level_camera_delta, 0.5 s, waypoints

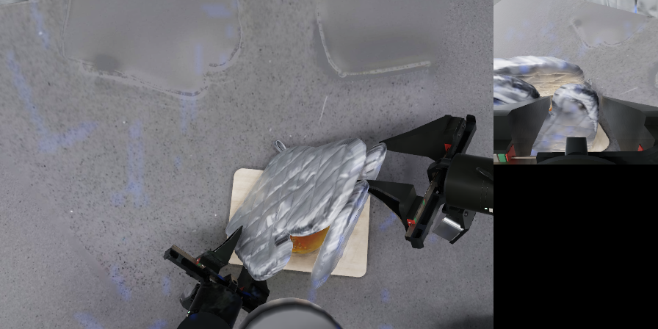R 157 523 98, -74 61 29, 54 27 80, 62. L 0 618 12, 35 50 79, 78 31 -54, 26. Camera 723, 0 98 18, 100 0 0

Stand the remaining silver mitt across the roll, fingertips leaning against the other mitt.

R499499501500499501501 L500500499500500500495
